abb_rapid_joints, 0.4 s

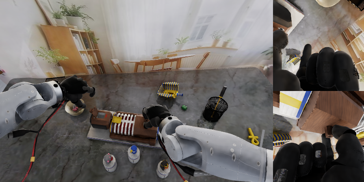R joints -47 -46 6 -100 -20 36 -9, 466 -47 92, 10 64 -76, -99 16 0, 12, tips -7 -139 213, 3 -150 192, -6 -114 116, 1 -118 100, 4 -112 83. L joints 41 -32 -23 -88 45 -12 -5, 534 208 156, -9 -24 -97, 94 -34 0, 43, tips -24 140 199, -14 189 192, -14 134 98, -5 130 90, 3 129 80. Camera 93 -19 711, 66 1 -75, -1 -100 -2
T_ROB_R: MoveAbsJ [-47.2,-46.4,6.1,-99.9,-20.0,36.4,-9.4], vmax, fine, tool0;
T_ROB_R: g_MoveTo 11.7;
T_ROB_R: Set_thumb [-6.5,-138.9,212.6];
T_ROB_R: Set_index [3.0,-149.9,191.8];
T_ROB_R: Set_middle [-6.1,-114.4,115.7];
T_ROB_R: Set_ring [1.1,-117.7,99.9];
T_ROB_R: Set_little [4.0,-112.4,83.1];
T_ROB_L: MoveAbsJ [41.5,-32.3,-23.4,-88.3,45.2,-11.9,-5.4], vmax, fine, tool0;
T_ROB_L: g_MoveTo 43.4;
T_ROB_L: Set_thumb [-24.4,140.4,198.8];
T_ROB_L: Set_index [-14.0,189.1,191.8];
T_ROB_L: Set_middle [-13.6,134.2,98.0];
T_ROB_L: Set_ring [-4.9,129.6,90.4];
T_ROB_L: Set_little [3.1,128.5,80.1];

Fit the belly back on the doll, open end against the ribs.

T_ROB_R: MoveAbsJ [-47.5,-46.7,5.9,-99.6,-20.2,36.6,-9.6], vmax, fine, tool0;
T_ROB_R: g_MoveTo 35.7;
T_ROB_R: Set_thumb [-17.0,-129.6,216.7];
T_ROB_R: Set_index [-3.3,-162.7,200.6];
T_ROB_R: Set_middle [-5.9,-114.4,116.0];
T_ROB_R: Set_little [3.9,-112.5,82.9];
T_ROB_L: g_MoveTo 42.3;
T_ROB_L: Set_thumb [-24.5,140.1,198.9];
T_ROB_L: Set_index [-14.2,189.4,191.9];
T_ROB_L: Set_middle [-13.5,134.2,98.1];
